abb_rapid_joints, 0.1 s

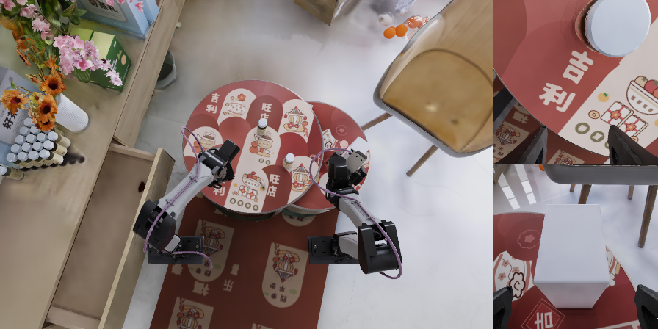R joints 9 79 25 10 39 31, 322 -365 90, 65 -53 -54, -63 -78 1, 88. L joints -36 96 72 -62 -1 -55, 254 133 112, 6 -2 -100, 33 -94 4, 43. Camera 6 31 1262, 25 0 -97, 0 -100 0
T_ROB_R: MoveAbsJ [9.1,79.4,24.8,10.2,38.8,30.5], vmax, fine, tool0;
T_ROB_R: g_MoveTo 88.0;
T_ROB_L: MoveAbsJ [-35.6,96.2,71.7,-62.2,-1.3,-54.9], vmax, fine, tool0;
T_ROB_L: g_MoveTo 43.2;

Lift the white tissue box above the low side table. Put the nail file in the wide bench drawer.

T_ROB_R: MoveAbsJ [9.0,79.3,25.0,10.4,38.9,30.6], vmax, fine, tool0;
T_ROB_R: g_MoveTo 89.5;
T_ROB_L: MoveAbsJ [-40.6,102.4,78.9,-64.9,-1.6,-63.0], vmax, fine, tool0;
T_ROB_L: g_MoveTo 42.7;
